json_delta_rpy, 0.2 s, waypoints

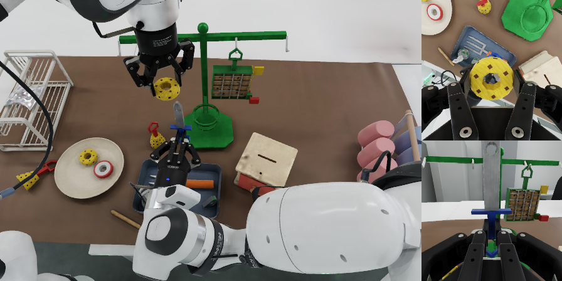R 383 92 234, 99 -10 1, -10 -99 1, 12. L 407 113 395, -2 1 -100, 49 -87 -2, 59. Camera -14 -2 856, 52 2 -85, 3 -100 0

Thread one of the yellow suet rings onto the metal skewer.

{"right": {"position": {"x": 0.1, "y": 0.2, "z": 0.1}, "rotation": {"roll": 0.0, "pitch": -0.1, "yaw": 0.0}, "grip": 0.00}, "left": {"position": {"x": -9.7, "y": -19.6, "z": -5.7}, "rotation": {"roll": -0.6, "pitch": 0.4, "yaw": -0.1}}}
